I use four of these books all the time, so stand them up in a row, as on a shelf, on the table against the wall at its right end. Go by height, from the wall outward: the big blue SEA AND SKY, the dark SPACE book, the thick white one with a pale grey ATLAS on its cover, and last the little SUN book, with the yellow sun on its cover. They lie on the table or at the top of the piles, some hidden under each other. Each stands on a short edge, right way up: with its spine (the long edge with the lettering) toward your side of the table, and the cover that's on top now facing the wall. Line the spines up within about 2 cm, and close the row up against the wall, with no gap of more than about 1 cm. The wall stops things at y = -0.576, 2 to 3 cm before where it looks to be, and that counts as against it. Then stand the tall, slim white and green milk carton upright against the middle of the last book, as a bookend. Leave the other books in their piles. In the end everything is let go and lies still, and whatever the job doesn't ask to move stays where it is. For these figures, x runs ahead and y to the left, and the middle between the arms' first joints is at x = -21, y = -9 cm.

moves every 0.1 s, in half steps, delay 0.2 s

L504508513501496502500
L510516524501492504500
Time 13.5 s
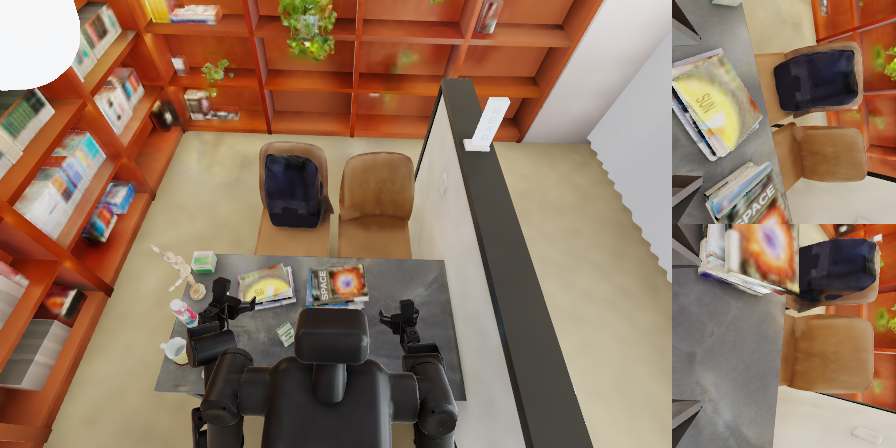C555 R564815370491556582599499512107e570774241 L424786373525560576595500469107e429780260

L525534551502484506500
L535548575503476508500
L553554590504476507500e549520558
L558552597504476507500e551516563
L568546591503480503500
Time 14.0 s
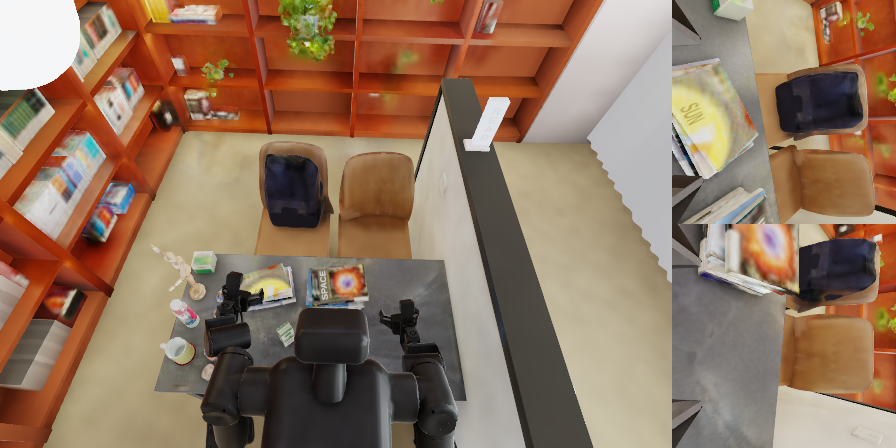C555 R564815370491556582599499512107e570774241 L427794385508560580599508485107e435782266

L581536591502482499500
L595522582500490494490
L601508576499494492490
L606494566498500488485
L612484558499504485490
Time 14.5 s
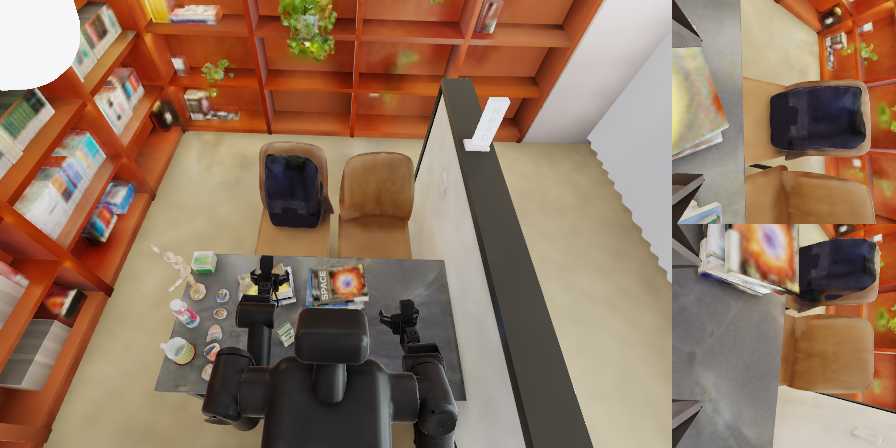C555 R564815370491556582599499512107e570774241 L445805407493559580600509502102e444784284

L609482554497504486487
L612488551495504485491
L611500547490502489490
L611514543485500494494
L608530538479496501495
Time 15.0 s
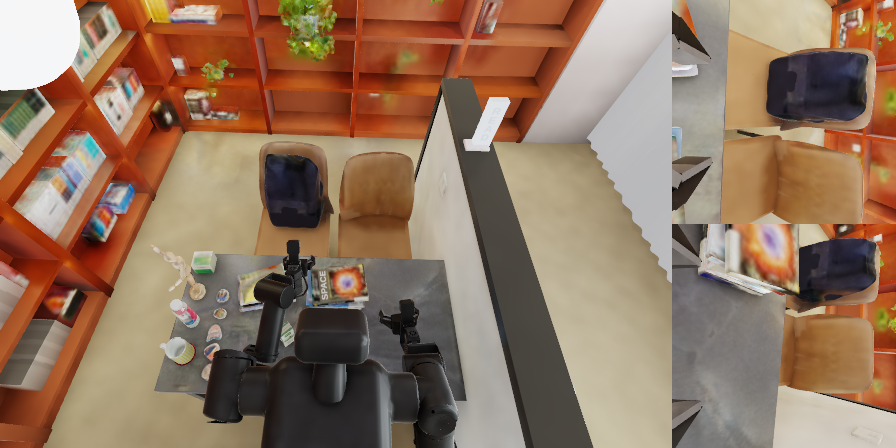C555 R564815370491556582599499512107e570774241 L474804419502564577600495501082e447781302

L603544531474494504500
L596548527475494506500
L587548526475494508500
L558532521482496510500
L528512522493498511500
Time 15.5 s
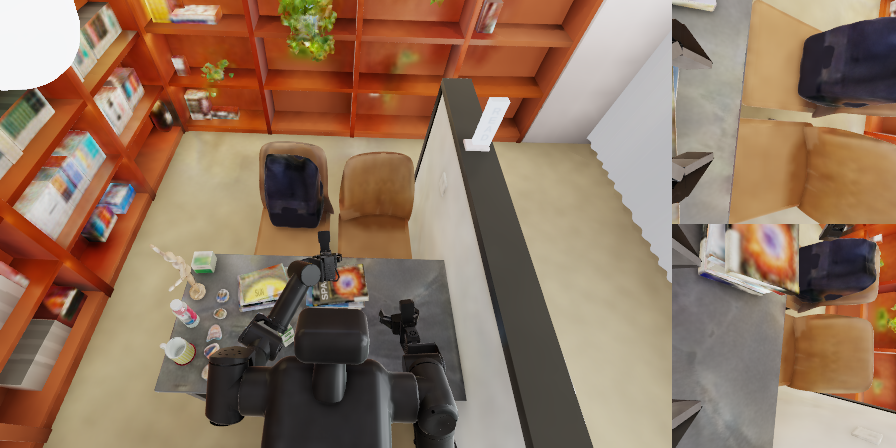C555 R564815370491556582599499512107e570774241 L503819425499581558600495509077e451769326

L513500515
L501496508
hold
hold
hold
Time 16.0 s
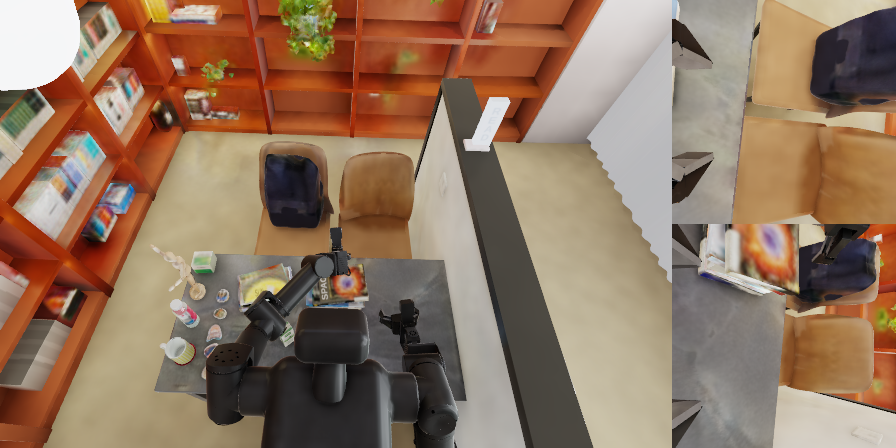C555 R564815370491556582599499512107e571774240 L507820428495583556600500509077e454759336

R501500497505500496500 L498510501
R501500497509498491500 L498522501
R500508487519496481500e548474473 L499540498497502499500
R501506485529494473500e559466470 L501550496496502499500
R497518473527492468500 L499532477490500501500
R497516473528492465500 L501510464485500501500
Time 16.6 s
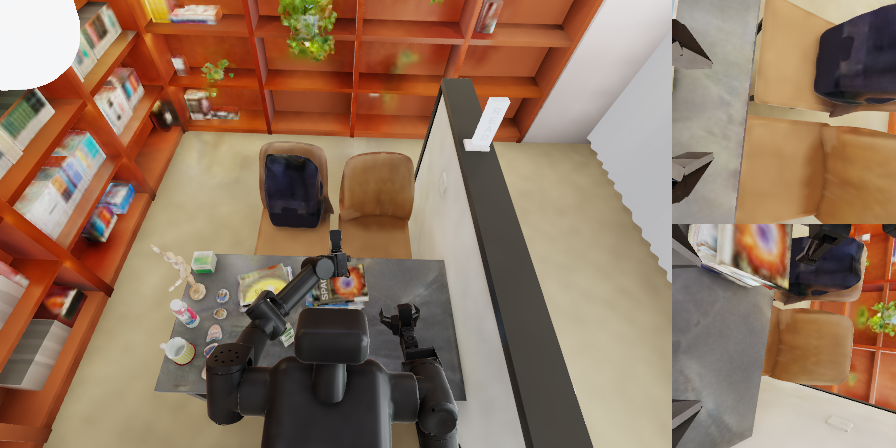C555 R565813370496542591598484512107e576771237 L507828427496584554600499509077e454759337

R489516472528494463490e528486495 L506502449478500497500
R485516473525498460490e525494504 L506508437473502496500e483502499
R472512473521498457477 L506510435473502496500e482502502
R468508475520500458482 L499508441477502501500
R462508475515504457470 L501504460483502499500
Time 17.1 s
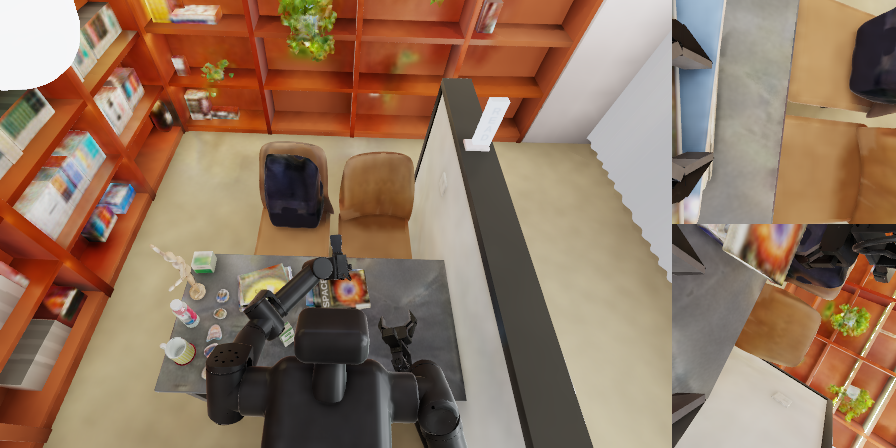C555 R563814364505516599584446505093e581768235 L508829414497593536600499510077e452759337

R456508477513506456478 L504504473489500497500
R445510480510502454473e485512511 L500490494
R437514483508498453483e489514516 L501476508e489478518
R423516490501490453484 L496436514503502497500e467478522
R416522494496486455491 L478404518508504499500
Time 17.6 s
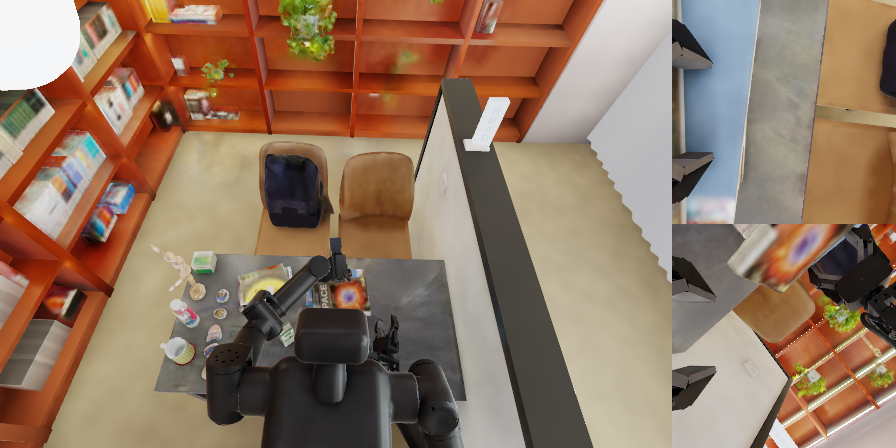C555 R552815358511500599553415495052e577770236 L510828408499597526600498510077e449759337

R410524501492482458494 L463392515512506492500
R406528504488480458500 L448390513514510485500
R409524505489482460500e494522540 L443392506503506495500
R411522506490482463500e496522546 L452388501492500507500e441422545
R432514506493484473500 L468398506494494508500e436386559
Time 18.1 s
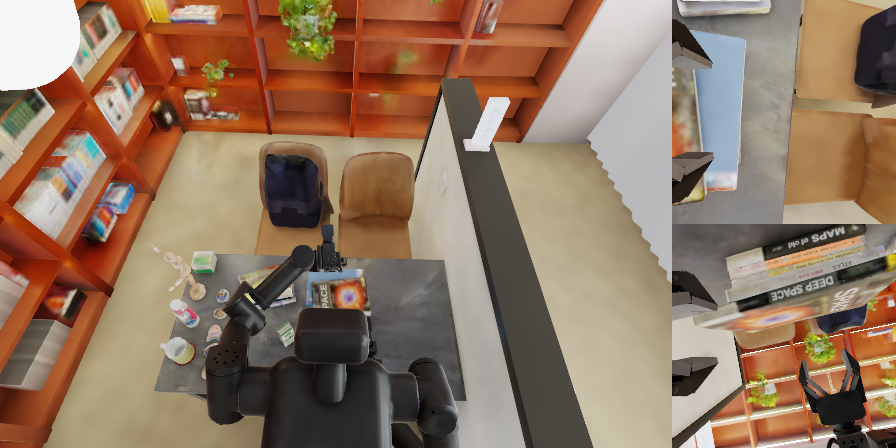C555 R530822358497507600513401508043e572774242 L499802410505595531600494504077e435752341

R459510503495490485500 L448414520504490518500
R480504503498496494500 L466454513504494511500
R492500503 L486480509504498505500
Le495488504
hold
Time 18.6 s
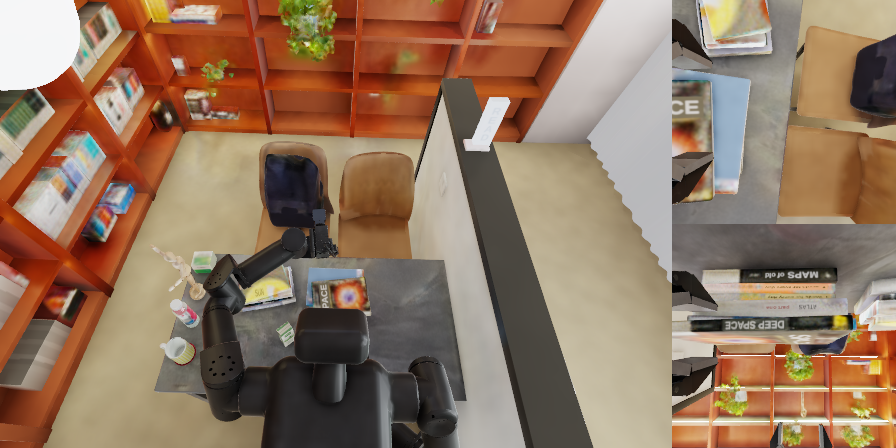C555 R520824358490512599499401512043e571777247 L494786411498596528600499509077e425737348

hold
hold
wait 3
R499504504
R499508511499498498500
R497510528
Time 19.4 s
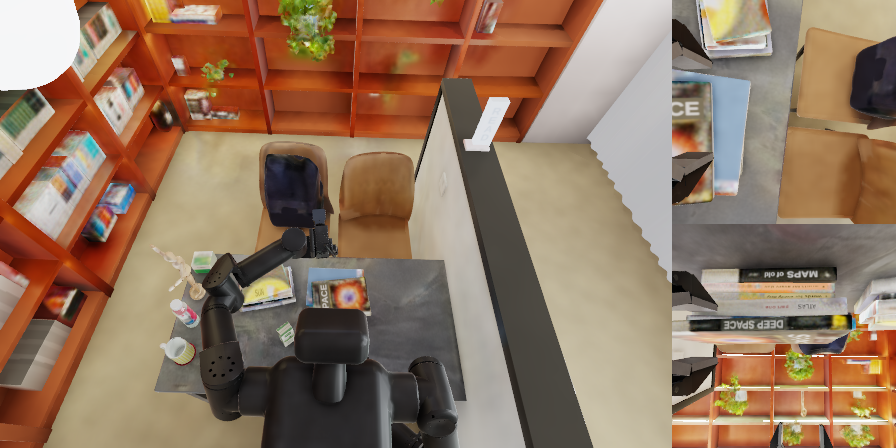C555 R520825359490512599499401512043e571777248 L493786411498596528600500509077e425735349

R497510541
R497506547e503516547
R497506549e506514551
R496502537
R500502525
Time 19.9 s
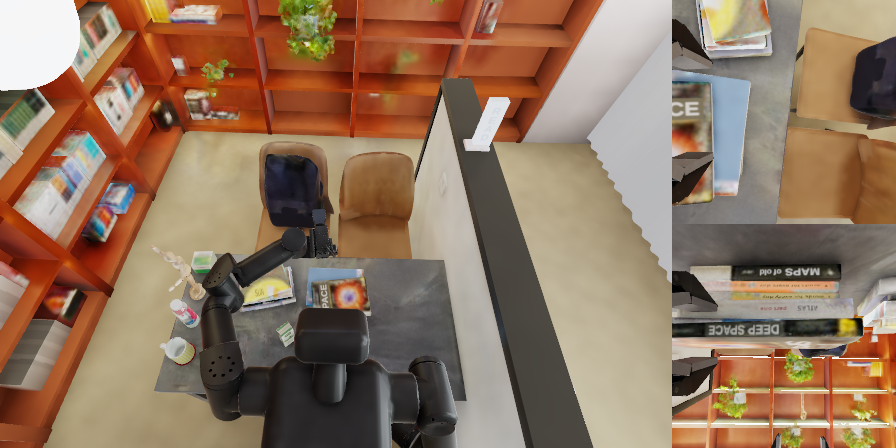C555 R519827368490512599498401512043e570780254 L493786411498596528600500509077e425735349

R497502511498500501460
R499500504498500501460
R500500500498500501469e511500509
R500502500498500501480e511500509
R500502500500498500480
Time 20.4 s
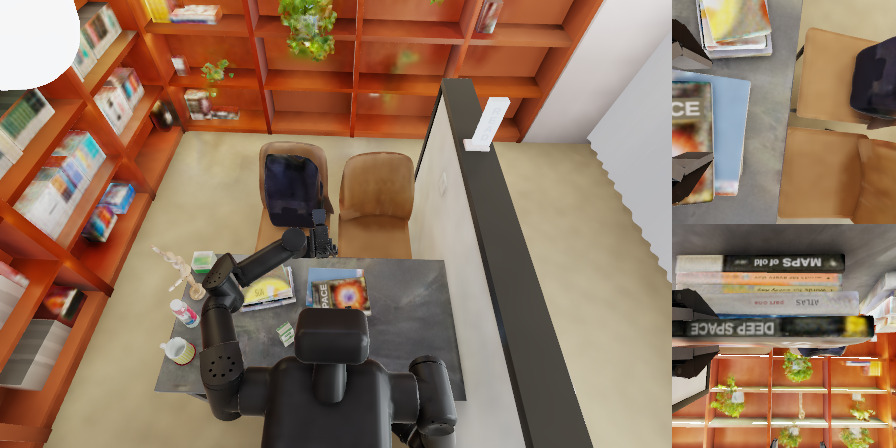C555 R518827371490512599498401512021e570781259 L493786411498596528600500509077e425735349

R501504497500498500480
R501504497
R501504497
R501504497
R501504497
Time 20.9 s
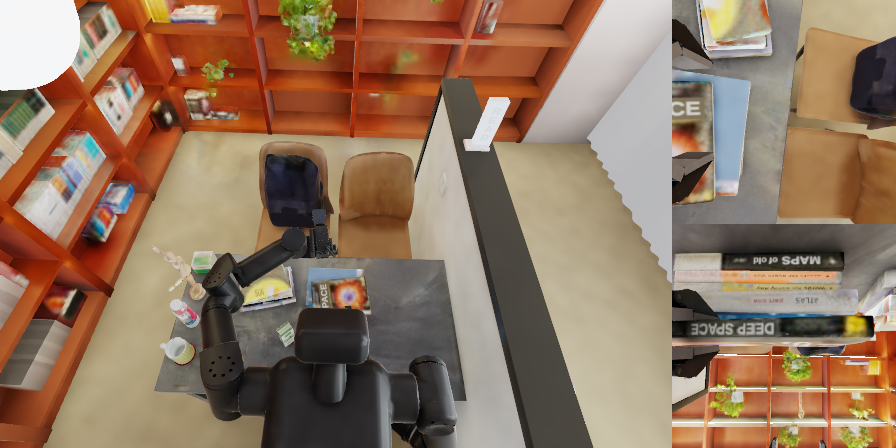C555 R518826371489512599498401512020e572781260 L493786411498596528600500509077e425735349

R501504497
R501504497
hold
R500490500500502500490
R502478499503502501490
R515452508509502509490
R530430515514504516490 Le491466509
R566444533511510532483 Le489458510
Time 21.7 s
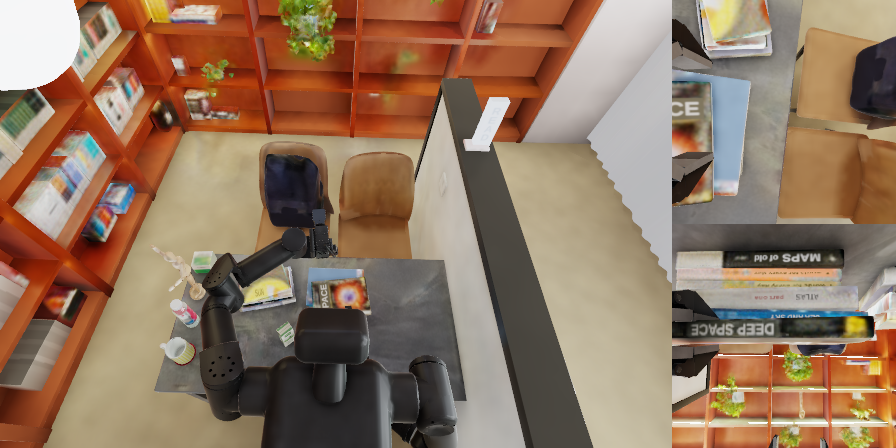C555 R519824371489511599500401511018e573781259 L493786411498596528600500509077e425735349

R590456550507512546483 L492496507
R607466555505514547483e549488509
R606462553508514548490e544488511 L501504497
R598466547509514547490 L508516506505502496500e492466509
R598470541509516546490 L516528516510502492500e494470506
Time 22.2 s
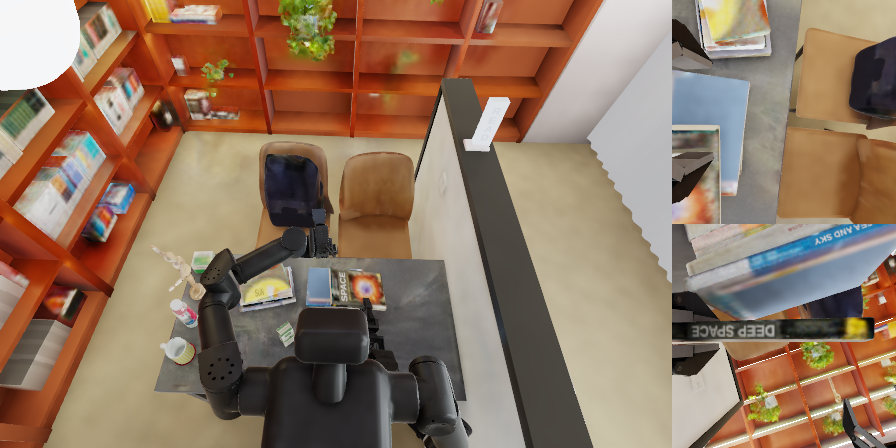C555 R540819379495509600541409510017e582778258 L493786411497596528600500509077e424731350

R594484528507516546490 L515556533520506496500
R592486522509518546490 L527586544527508491500
R587490515509516546490 L530616534522510497500
R586492511509516547490 L528626528518512504500
R586492511509512547490 L530620528514508510500
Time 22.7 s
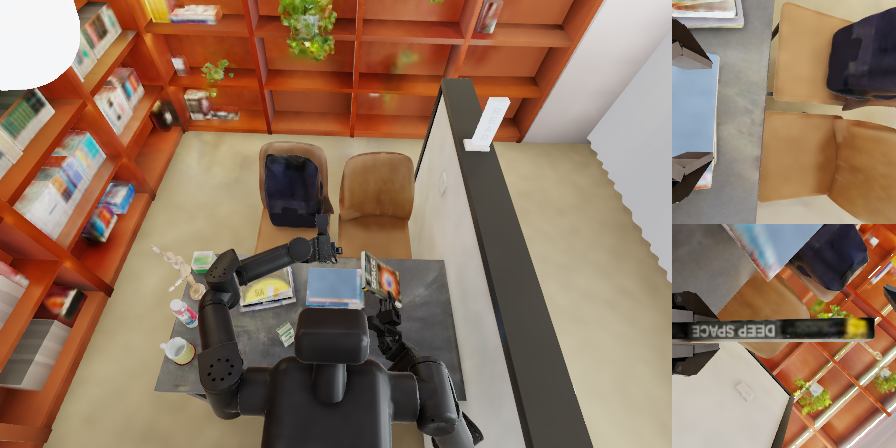C555 R562818385506507600577436500017e587776258 L500802420506588546600492502077e428734350

R585494514510508549490 L534612531513504513500e594552490
R585490516512506549490 L529578524509502509500e578542489
R585488516513506546490 L522556508503500503500
R584492518515504546490 L509522508
R584498518515504544490 L501506504
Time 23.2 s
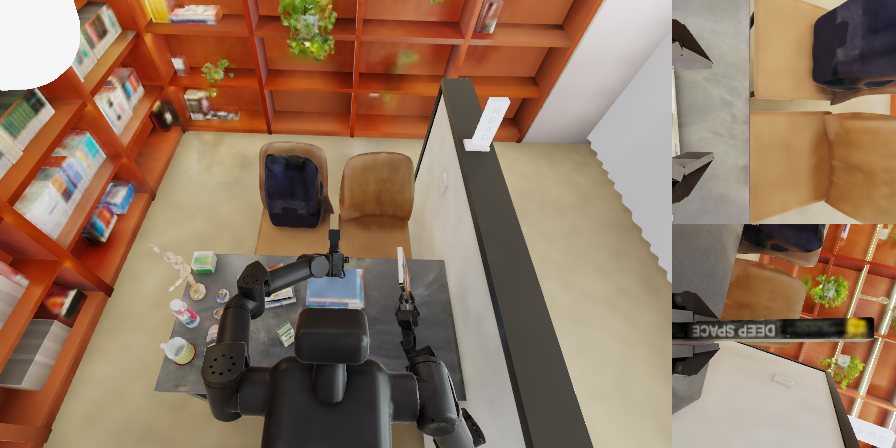C555 R583821386509505599597479493017e588776261 L507825427502583555600499498077e443744348

R573514522511504526490 L499498504
R561526524507504508490
R539526523504504501490
R525516519506504500490
R509510516506502500490
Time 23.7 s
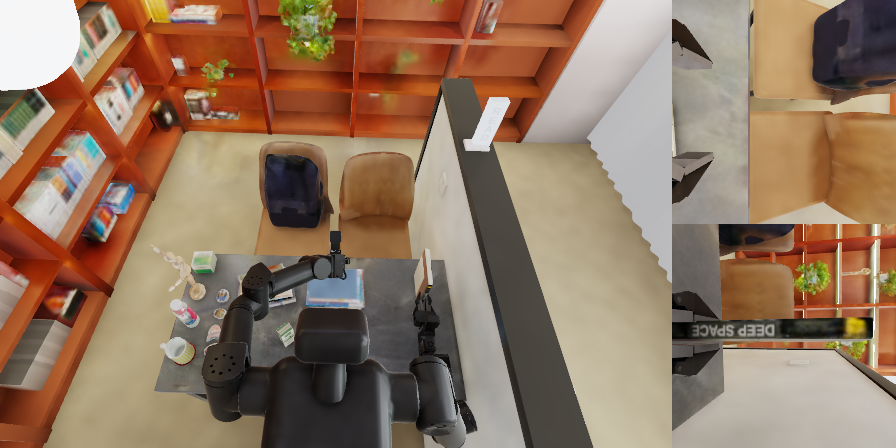C555 R599830388509504600600500491017e585779270 L507826427501583555600500498077e445745347

R506512511
R503512508
R502514506
R501512502
R502512499
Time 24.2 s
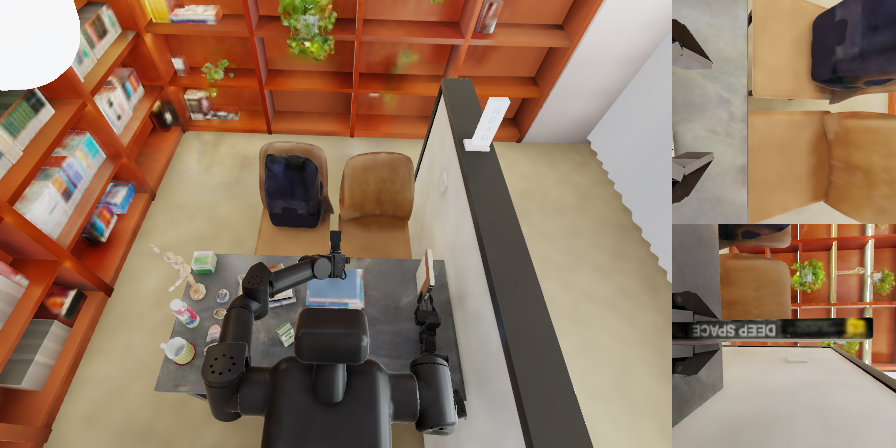C555 R600831390509499600600499491017e581780279 L507825428502583556600500498077e445744347

R502512499
R502512499
R499512498
R499512498
R501512497
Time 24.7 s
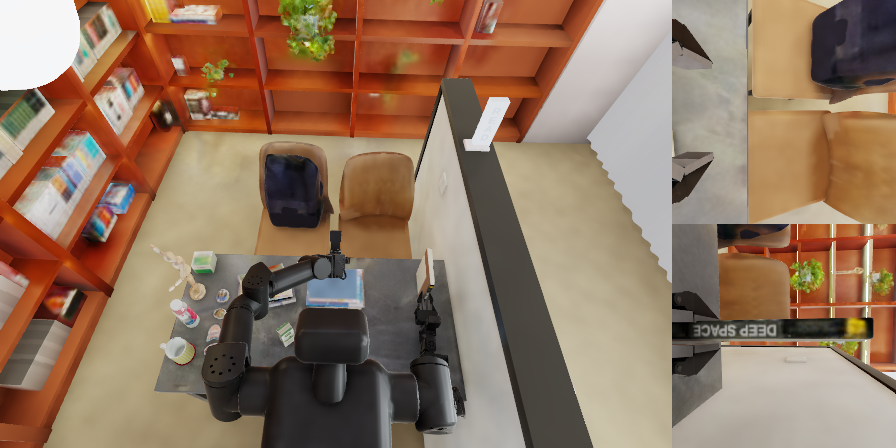C555 R600831391509499600600499491017e581780280 L507825428502583556600500497077e446744347

R501512497
R499512498496502501514 L500514500
R499512498496502501513 L498528501
R499506498498502501511 L498544494497498503500
R501496502 L500552487495498504500
R497496492 L503534465486500503500
R499496484 L501518447479500501500
R497498459 L501506439475500500500
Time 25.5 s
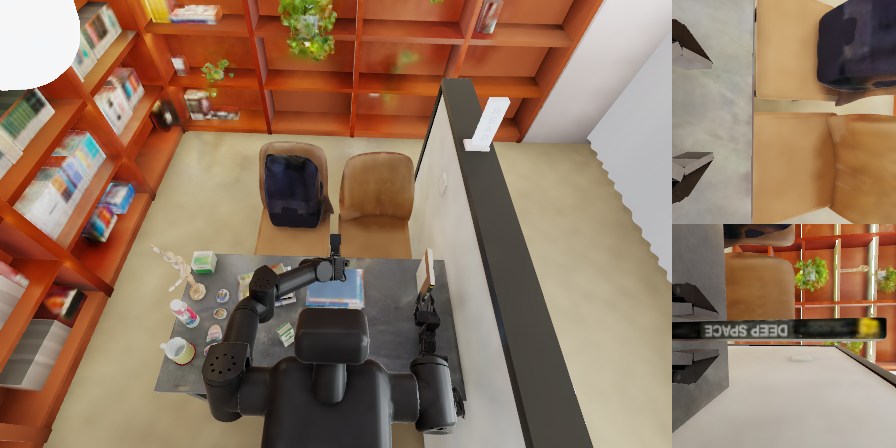C555 R600833390510501600600500490029e581780278 L507833426500585553600500499077e449746346

R497498440 L500508430471500501500
R470488436499494484500 L501508447478502499500
R443476443498490469500e540478430 L501508464487502500500e491512492
R423466458499486458500e544472435 L499494485492500501500e497506497
R408466470496480451500 L503480501
